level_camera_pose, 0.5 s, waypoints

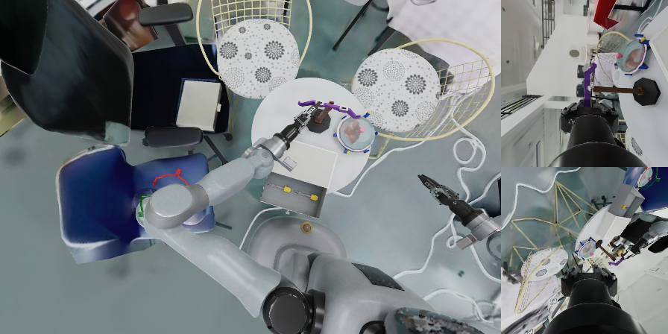R 596 943 79, -47 50 73, -79 -61 -8, 31. L 231 911 325, 70 7 71, -1 100 -9, 20. Camera 1141, 0 99 12, 100 0 0
R649736270453550573421439492031 L558728331570507571499600491020

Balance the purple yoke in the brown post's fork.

L559730335570503571500600496000
